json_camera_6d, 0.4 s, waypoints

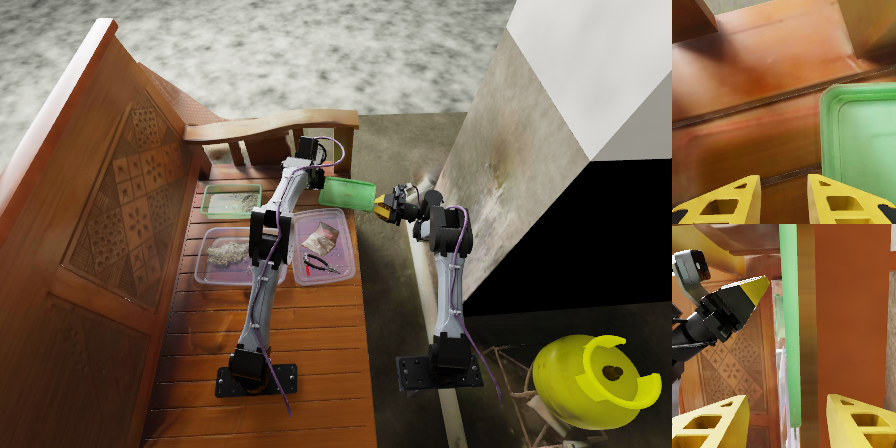R 140 -62 1187, -97 -20 12, -1 56 83, 36. L -77 -148 1192, 10 0 100, 98 17 -10, 19. Camera 971, 0 -54 -84
{"right": {"position": [0.140, -0.062, 1.187], "rotation": [0.232, -0.803, 0.549, -0.011, 0.562, 0.827], "gripper": 0.036}, "left": {"position": [-0.077, -0.148, 1.192], "rotation": [0.168, -0.986, -0.014, 0.981, 0.168, -0.098], "gripper": 0.019}}

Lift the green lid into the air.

{"right": {"position": [0.135, -0.064, 1.190], "rotation": [0.237, -0.803, 0.547, -0.010, 0.562, 0.827], "gripper": 0.036}, "left": {"position": [-0.067, -0.147, 1.193], "rotation": [0.170, -0.985, -0.016, 0.980, 0.171, -0.101], "gripper": 0.019}}
